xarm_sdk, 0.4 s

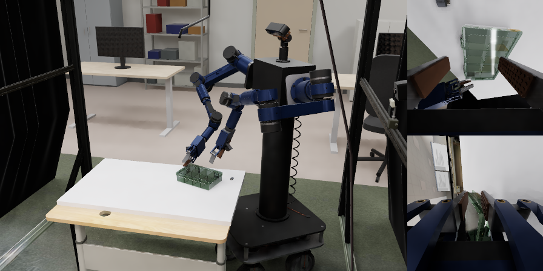R 435 -96 54, 72 61 -34, -22 -27 -94, 22. L 329 56 116, 27 -26 -93, 76 65 4, 75. Camera 980 1676 882, -32 -88 -34, -94 34 0
right.set_servo_cartesian([434.6, -95.7, 54.4, -110.1, -3.1, -48.5])
right.set_gripper_position(249)
left.set_servo_cartesian([329.5, 56.2, 116.1, 177.4, 21.9, 129.7])
left.set_gripper_position(848)

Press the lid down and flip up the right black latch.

right.set_servo_cartesian([422.2, -110.7, 66.5, -110.1, -3.2, -48.5])
right.set_gripper_position(478)
left.set_servo_cartesian([331.4, 53.4, 112.5, 177.1, 20.9, 124.8])
left.set_gripper_position(850)
